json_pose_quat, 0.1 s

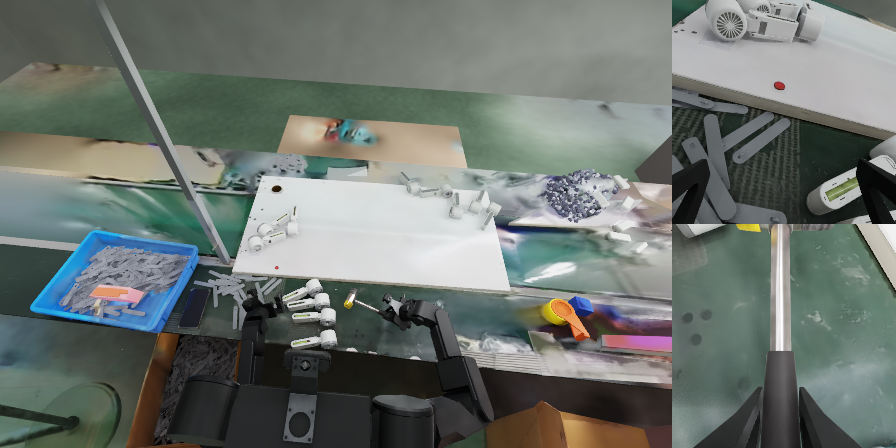R 410 -233 37, 21 57 -79, 93 -35 0, 24. L 438 227 56, 92 -2 -38, 10 -96 28, 99. Camera -66 -61 1167, 62 4 -78, 8 -100 2
{"right": {"position": [0.410, -0.233, 0.037], "rotation": [0.185, -0.780, -0.537, -0.264], "gripper": 0.024}, "left": {"position": [0.438, 0.227, 0.056], "rotation": [0.090, 0.824, 0.119, 0.547], "gripper": 0.099}}

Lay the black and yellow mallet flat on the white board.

{"right": {"rotation": [0.184, -0.780, -0.537, -0.264], "gripper": 0.008}, "left": {"position": [0.438, 0.227, 0.054]}}
